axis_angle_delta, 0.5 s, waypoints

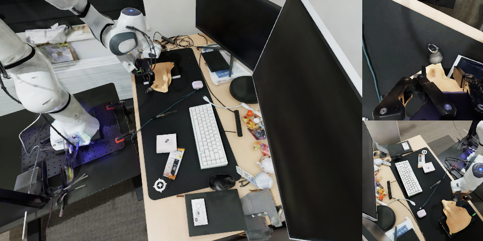R 376 98 88, -1 -1 -100, -17 99 0, 53. Camera 260 -569 766, 21 46 -86, 90 -43 -1

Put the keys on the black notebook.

position: -0.4 0.3 -7.5; rotation: 0.02 -0.05 1.00 9.7
